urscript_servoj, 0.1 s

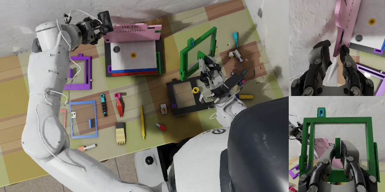R joints -107 -72 62 -109 -73 4 -34, 365 -75 249, 88 29 37, 40 -88 -25, 11. L joints 1 -46 10 -57 65 -50 15, 578 251 197, 29 -57 -77, -94 -3 -33, 18. Camera 209 171 1185, 8 -1 -100, -25 -97 -1
servoj([-1.8727, -1.2607, 1.0846, -1.9103, -1.2739, 0.0755, -0.5969]) # right
rq_move(232) # right
servoj([0.0099, -0.7959, 0.1743, -1.0008, 1.1379, -0.8710, 0.2640]) # left
rq_move(216) # left

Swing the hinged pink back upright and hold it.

servoj([-1.8982, -1.2437, 1.0827, -1.9098, -1.1253, -0.0854, -0.6636]) # right
rq_move(255) # right
servoj([-0.0339, -0.8036, 0.2603, -0.9978, 1.0950, -0.8469, 0.2842]) # left
rq_move(217) # left
